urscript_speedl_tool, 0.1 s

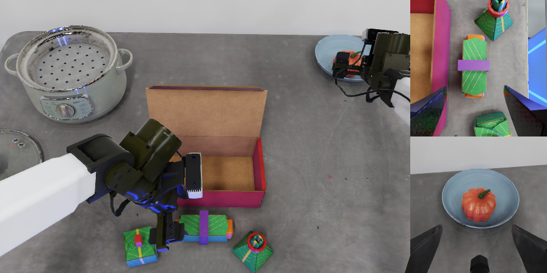R 396 570 619, 15 56 81, 99 -1 -17, 83. L -32 578 230, 40 91 2, 3 1 -100, 66. Camera 689, 1 82 57, 100 -1 0

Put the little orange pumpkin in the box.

speedl(in_tool([0.024, 0.022, 0.049, 0.00, 0.03, 0.01]), a=5) # right
rq_move(0) # right
speedl(in_tool([0.001, -0.004, 0.000, 0.00, 0.00, 0.00]), a=5) # left
rq_move(65) # left
